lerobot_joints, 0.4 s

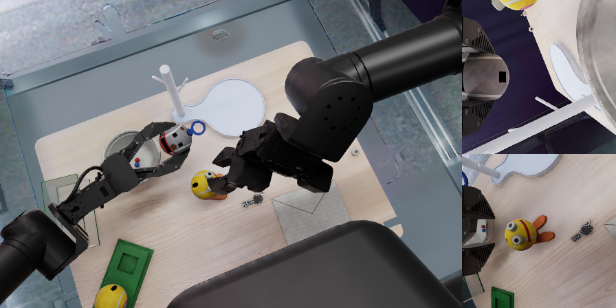R joints -79 -48 98 -131 63 -43 52, 288 -20 196, 25 37 -90, -79 62 4, 34. L joints -48 54 -94 -84 -156 40 9, 400 29 165, 22 -96 -16, 91 14 40, 56. Camera 146 8 904, 23 -10 -97, -38 -92 0
{"right_j1.pos": -78.6, "right_j2.pos": -48.5, "right_j3.pos": 98.4, "right_j4.pos": -130.7, "right_j5.pos": 63.0, "right_j6.pos": -42.8, "right_j7.pos": 52.3, "right_grip.pos": 32, "left_j1.pos": -47.7, "left_j2.pos": 53.6, "left_j3.pos": -94.4, "left_j4.pos": -84.4, "left_j5.pos": -156.0, "left_j6.pos": 39.6, "left_j7.pos": 8.6, "left_grip.pos": 52}

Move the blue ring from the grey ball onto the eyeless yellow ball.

{"right_j1.pos": -84.0, "right_j2.pos": -58.8, "right_j3.pos": 91.4, "right_j4.pos": -123.7, "right_j5.pos": 57.6, "right_j6.pos": -48.4, "right_j7.pos": 30.7, "right_grip.pos": 31, "left_j1.pos": -44.6, "left_j2.pos": 51.3, "left_j3.pos": -92.1, "left_j4.pos": -80.1, "left_j5.pos": -155.8, "left_j6.pos": 51.6, "left_j7.pos": 5.2, "left_grip.pos": 37}
